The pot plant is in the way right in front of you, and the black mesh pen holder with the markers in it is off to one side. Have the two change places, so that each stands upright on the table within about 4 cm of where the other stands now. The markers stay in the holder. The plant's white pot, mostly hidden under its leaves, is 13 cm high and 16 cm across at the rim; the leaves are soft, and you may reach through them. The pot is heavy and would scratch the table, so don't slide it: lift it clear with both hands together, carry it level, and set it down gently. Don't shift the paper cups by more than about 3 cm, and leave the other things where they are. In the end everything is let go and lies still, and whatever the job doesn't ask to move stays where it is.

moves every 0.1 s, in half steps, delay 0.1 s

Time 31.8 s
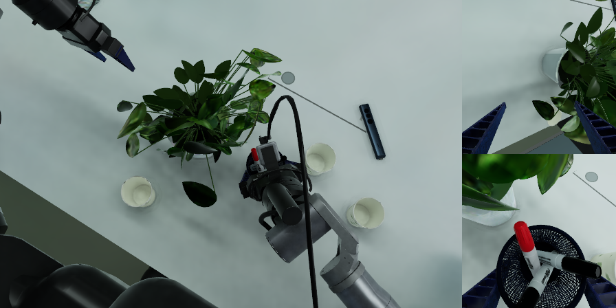C577 R520735296479578558594499534088e570669204 L440700347545588484576452455103e396637299

R473496437501482502490
R477494439501482502490
R478496436500482500490
R480494435501480502490
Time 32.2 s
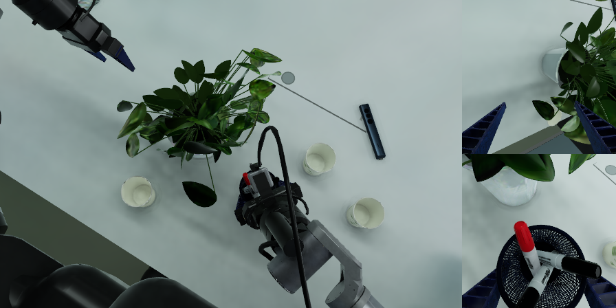C577 R515735282472579555589500546088e574668195 L440700347545588484576452455103e396637299

R482494436501480502490e518492452
R487496436502480499490e515490451
R484494435501480502490
R489496435501478502490
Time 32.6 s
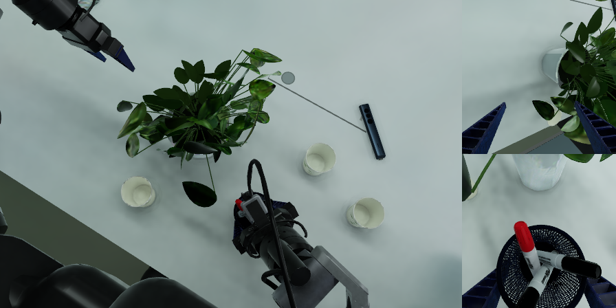C577 R512735268464579550581500558088e578665186 L440700347545588484576452455103e396637299

R489496435501478502490
R487496436500480500490
R486496443500482500490
R491496461501488502490
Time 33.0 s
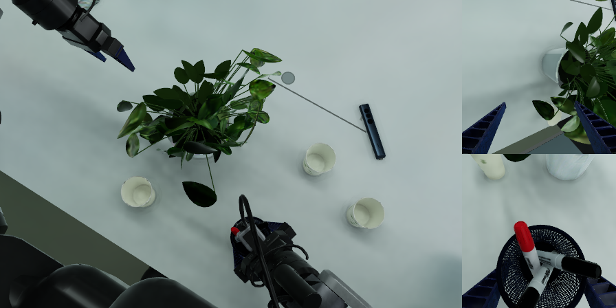C577 R510735255457579544572500570088e581660179 L440700347545588484576452455103e396637299

R493506474501492502490
R494514478503492501490
R498518480502492499490
R500510488
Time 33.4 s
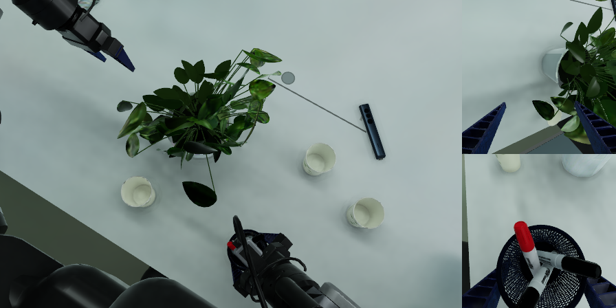C577 R509738249454578542567500574088e582659176 L440700347545588484576452455103e396637299

R499508498
R499510503
R499512503
R498510504
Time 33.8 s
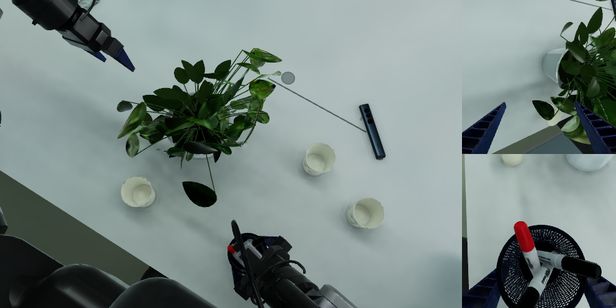C577 R509740249454579542567500574088e581659176 L440700347545588484576452455103e396637299

R498510504
R498508504
R499508503
R499504503
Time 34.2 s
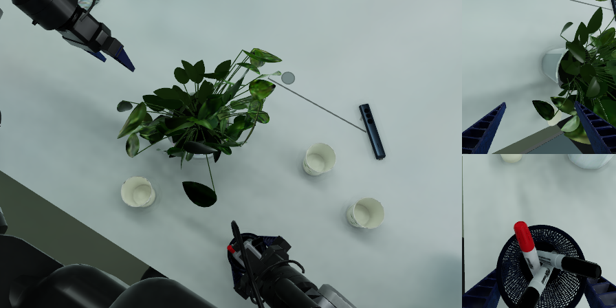C577 R509742249454578542567499574088e581660176 L440700347545588484576452455103e396637299

R503504501
R503504501
R503504501
R504504500
R504504500
R504504500
R504504500
R504504500500500500517
R504502500500500500517
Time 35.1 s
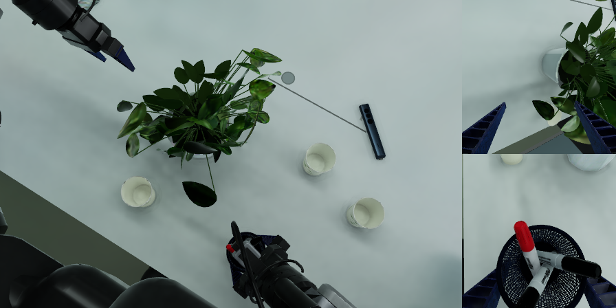C577 R508742249453578542567500574089e581661176 L440700347545588484576452455103e396637299

R507498496499500498514
R503492498
R509480495
R516468492
